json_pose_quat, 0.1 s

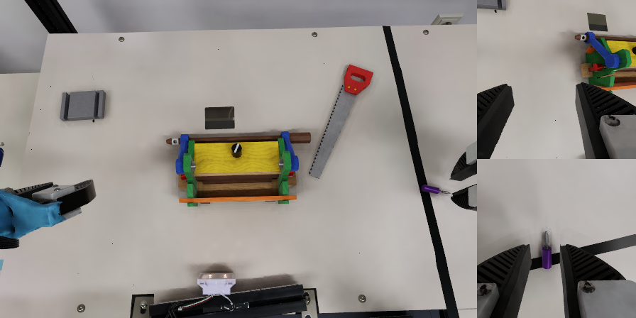R 248 -428 51, -1 1 -100, -97 23 1, 29. L 231 204 164, 51 -33 -79, -9 -94 33, 60. Camera 105 -31 619, 34 -1 -94, -3 -100 0
{"right": {"position": [0.248, -0.428, 0.051], "rotation": [0.001, 0.620, -0.785, -0.007], "gripper": 0.029}, "left": {"position": [0.231, 0.204, 0.164], "rotation": [0.174, 0.947, 0.003, 0.271], "gripper": 0.060}}

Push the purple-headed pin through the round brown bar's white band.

{"right": {"position": [0.246, -0.431, 0.029], "rotation": [-0.001, 0.615, -0.788, -0.002], "gripper": 0.027}}
